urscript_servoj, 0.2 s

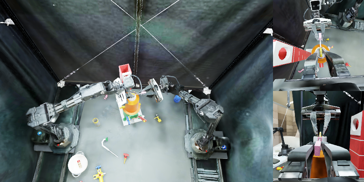R joints -54 16 19 114 91 -128, 227 -47 324, -38 87 32, 92 39 2, 10. L joints 26 -1 -11 -5 55 7, 207 16 351, 24 -67 -70, -94 -33 -1, 14. Camera -207 7 1226, 44 -2 -90, 4 -100 4
servoj([-0.9476, 0.2759, 0.3233, 1.9869, 1.5847, -2.2346]) # right
rq_move(215) # right
servoj([0.4554, -0.0213, -0.1869, -0.0919, 0.9661, 0.1301]) # left
rq_move(197) # left

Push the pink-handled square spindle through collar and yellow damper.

servoj([-0.9532, 0.2667, 0.3046, 1.9865, 1.5822, -2.2185]) # right
rq_move(218) # right
rq_move(202) # left
